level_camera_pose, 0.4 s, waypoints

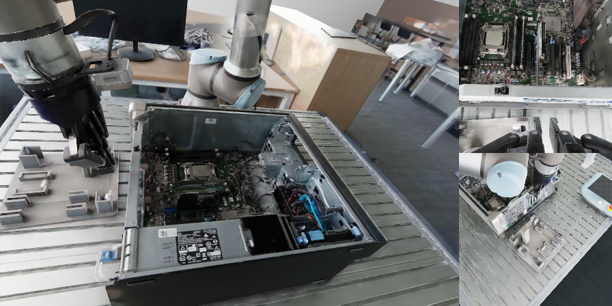R -145 318 291, 25 97 6, 23 0 -97, 13. Camera 505, 14 64 75, 98 -22 0
R464580323525597506523500403013

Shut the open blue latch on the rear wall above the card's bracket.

R462569322516599504523500403080
